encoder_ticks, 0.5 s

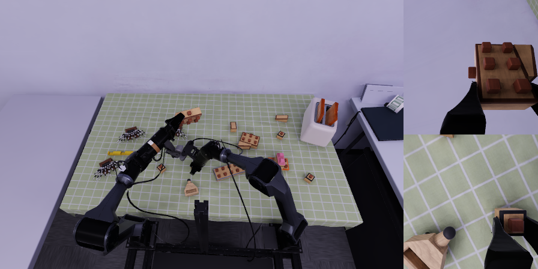R joints 49 122 -90 8 42 -18, 302 87 34, 15 30 -94, 89 -45 0, 31. L joints -9 64 -40 51 -40 66, 330 133 355, 78 -61 10, 32 26 -91, 63. Camera -195 18 1016, 57 4 -82, 3 -100 -2
2605,3431,1029,2137,2526,1841,31,1947,2773,1595,2628,1595,2802,63

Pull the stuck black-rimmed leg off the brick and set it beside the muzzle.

2607,3434,1028,2131,2526,1840,44,1947,2773,1595,2628,1595,2802,23
